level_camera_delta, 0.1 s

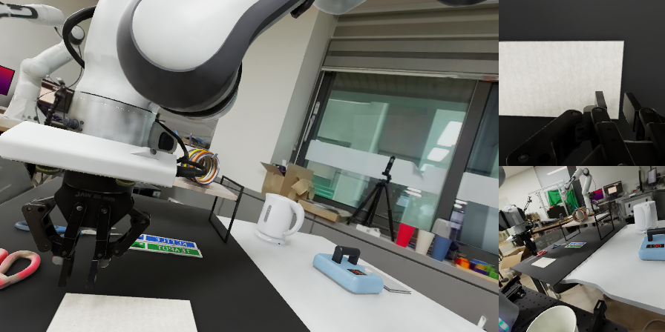R -160 194 306, 7 100 4, -93 8 -37, 25. Camera 264, 0 0 100, 95 -30 0

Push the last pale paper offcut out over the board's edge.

R488510492499497500501
